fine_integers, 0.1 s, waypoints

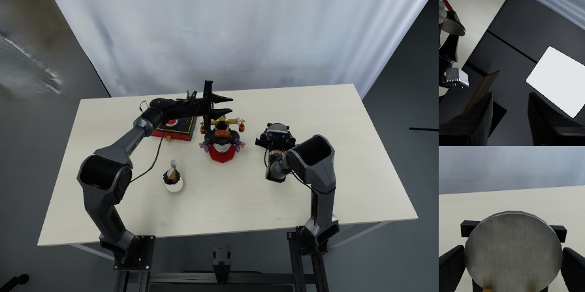R 400 -249 102, 93 -23 -29, -23 -97 3, 82. L 381 -45 310, 27 -93 -27, 54 -9 84, 28. Camera -161 4 934, 53 -2 -85, -5 -100 -1
39968,-24924,10238,23887,-2598,17639,8161,38085,-4489,30985,17006,7135,-1631,2843

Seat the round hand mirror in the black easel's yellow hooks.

39968,-24924,10234,23889,-2598,17637,9371,38151,-4473,30957,17046,7085,-1642,2876
